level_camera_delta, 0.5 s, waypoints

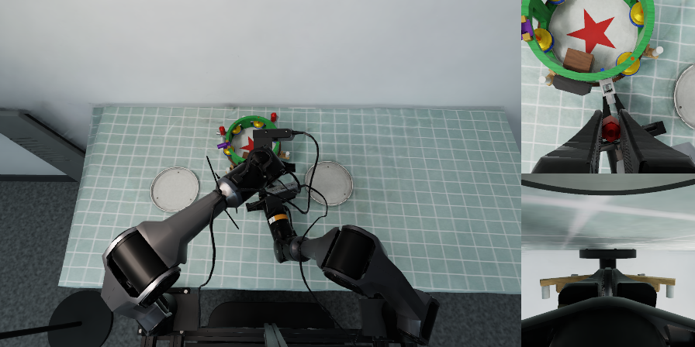R 9 812 316, -29 26 92, -96 0 -29, 8. L 8 689 301, -1 93 37, 100 0 3, 15. Camera 851, 0 92 39, 100 0 0

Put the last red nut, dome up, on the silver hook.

R498498506499500499492 L500500500500500500485
